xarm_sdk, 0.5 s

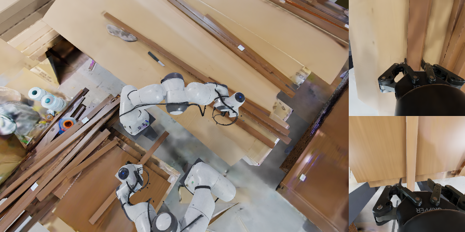R -321 93 259, 1 3 -100, -2 100 3, 84. L 496 -149 350, 0 0 -100, 100 9 0, 50. Camera -43 -77 1602, 19 16 -97, 66 -75 0
right.set_servo_cartesian([-320.7, 93.0, 258.8, 178.4, 0.4, -178.9])
right.set_gripper_position(803)
left.set_servo_cartesian([496.1, -149.3, 350.4, 179.8, 0.0, 95.2])
left.set_gripper_position(479)

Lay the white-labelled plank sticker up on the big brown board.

right.set_servo_cartesian([-253.2, 58.2, 311.5, 180.1, -0.1, -178.9])
left.set_servo_cartesian([488.7, -148.3, 382.9, 179.7, 0.0, 95.2])
left.set_gripper_position(99)
